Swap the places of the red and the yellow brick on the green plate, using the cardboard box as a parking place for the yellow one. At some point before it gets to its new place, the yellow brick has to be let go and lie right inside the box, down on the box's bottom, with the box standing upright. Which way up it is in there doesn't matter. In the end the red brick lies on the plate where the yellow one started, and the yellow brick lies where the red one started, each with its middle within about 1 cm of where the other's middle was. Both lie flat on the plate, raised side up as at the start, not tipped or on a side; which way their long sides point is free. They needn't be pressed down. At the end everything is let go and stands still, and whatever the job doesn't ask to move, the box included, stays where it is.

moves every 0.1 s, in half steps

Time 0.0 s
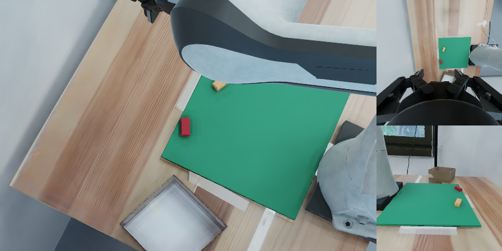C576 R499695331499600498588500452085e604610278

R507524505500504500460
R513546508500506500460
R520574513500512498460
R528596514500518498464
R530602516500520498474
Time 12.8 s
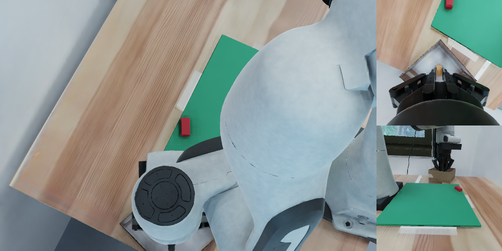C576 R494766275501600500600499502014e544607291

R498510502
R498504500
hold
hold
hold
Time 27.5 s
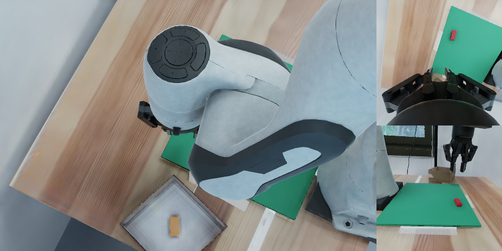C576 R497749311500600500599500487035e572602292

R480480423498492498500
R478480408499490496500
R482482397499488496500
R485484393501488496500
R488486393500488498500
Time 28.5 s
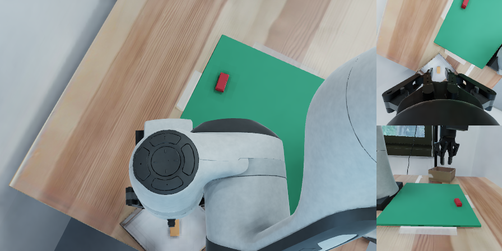C576 R493748281500600501600500503035e573602288

R498508457
R496514467
R496518473
R495522477498502498500
R495524477
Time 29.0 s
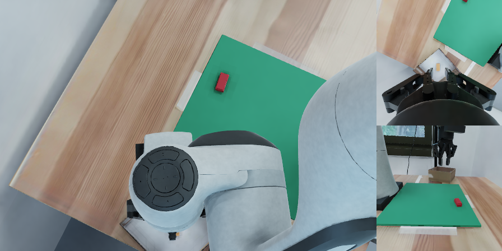C576 R494750278501600501600499504035e570602287

R495524479
R495524479
R495520481
R494514485
R494508487
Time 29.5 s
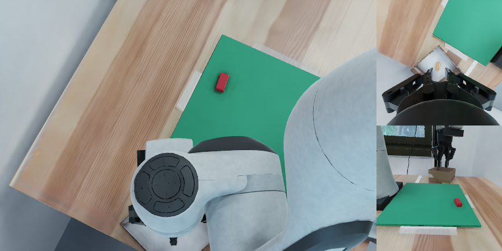C576 R494753276501600500600499504035e566602287

R493504489
R493502491
R493502491
R493502491
R497504494
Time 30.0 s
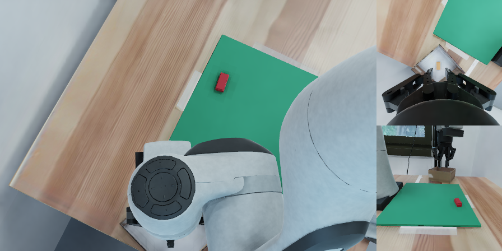C576 R493753276501600501600499503035e565603287

R499502496
hold
hold
hold
hold
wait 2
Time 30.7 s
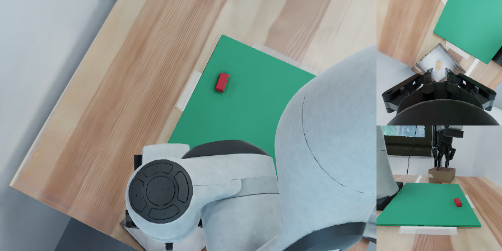C576 R493754275502600501600498503035e563603288

R500516502
R500532502
R500548502
R501556504
R503556505
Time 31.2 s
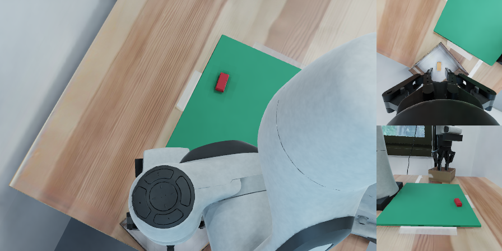C576 R493758275501600502600499504035e557604288

R501550504
R497540504
R496532501
R494526501
R494524501
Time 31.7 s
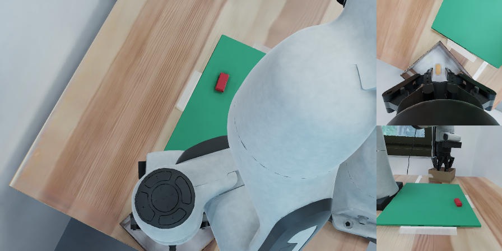C576 R494765275502600501600498504035e547606291

R494524501
R494522499
R496516497
R497510495
R495506495
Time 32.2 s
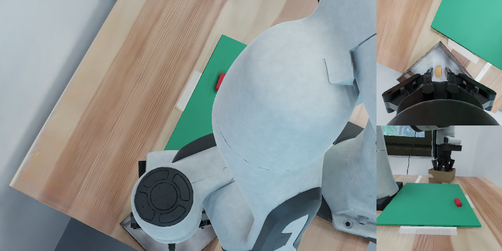C576 R494768276502600501600498503035e542608292

R495502495
R494502497
R496502497
hold
hold
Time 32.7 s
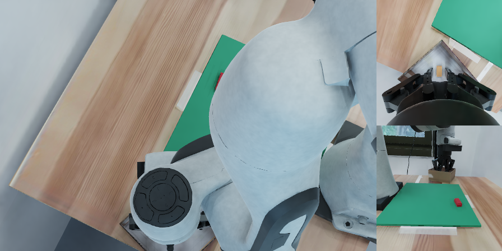C576 R493768275502600501600498503035e542608292

hold
hold
hold
hold
R500500500500500500465
R500498500500500500465
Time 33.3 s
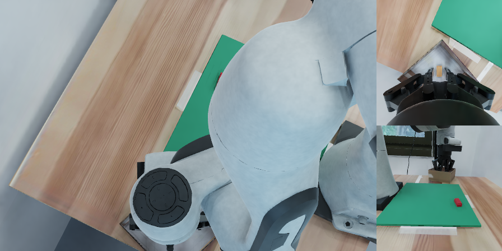C576 R493768275502600501600498503026e541608292

R500498500500500500469
R502498500500500500479
R502498500500500500486
R502498500500500500486
R502490500500500500486
R502484500
R502462502
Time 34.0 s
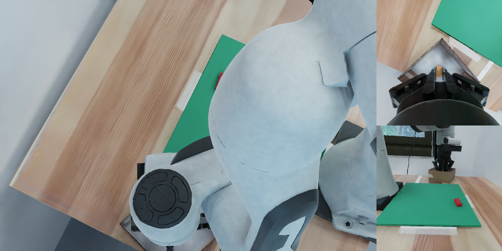C576 R493768274502600500600498502014e543607291

R501442506
R503414519502500500490
R506392527504502501490
R507386564504508501490
R509388594504514501490
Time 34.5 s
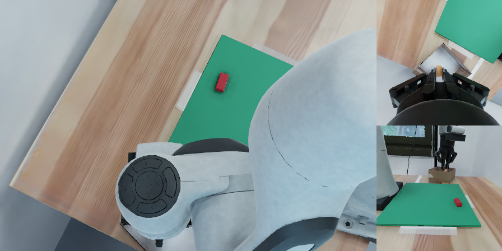C576 R490755277502600499600498498014e558603288

R515418611502518500490
R522448618502520500490
R527474613500520500490
R530490577500514498490
R532500573499514496490
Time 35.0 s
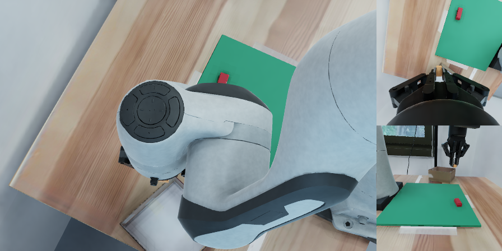C576 R490747296501600500599499485014e571602289

R534506577501514496490
R534508591500516498490
R528506573500510498490
R529524569500510500490
R530540563500508500490
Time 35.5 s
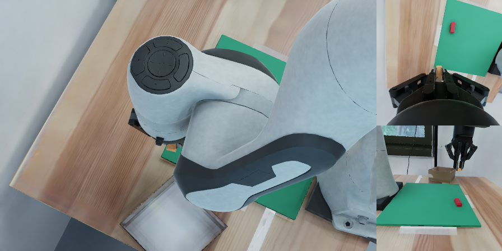C576 R494749309501600499597499474014e569602291

R530552563500510498490
R527550550500506498490
R521552537
R515552524500500498490
R514550518
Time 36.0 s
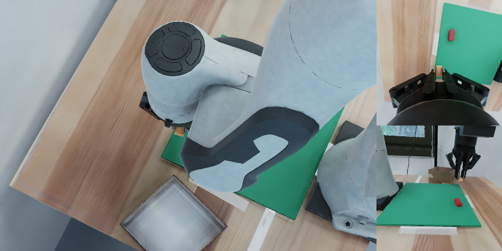C576 R497757316501600500595499470014e560603296

R512544514500500498490
R509538511
R507530511
R503526508
R501524508
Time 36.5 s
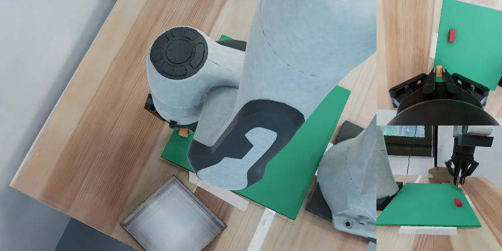C576 R498762317502600500595498470014e553604300

R499524506
R499524506
R499518506
R501514506
R499508506
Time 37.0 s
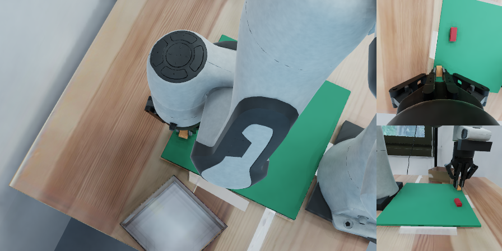C576 R498765317502600500595498470014e549606302

R499506506
R499504506
R501504506
R501502506
R501502504
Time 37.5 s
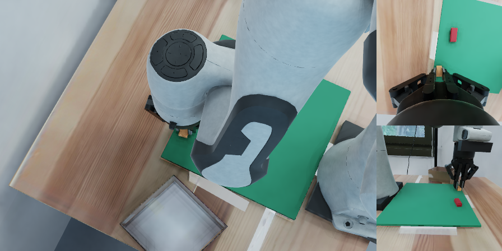C576 R498766318502600500595498469014e549606303

hold
hold
hold
hold
R500500500500500500521
R500500500500500500521
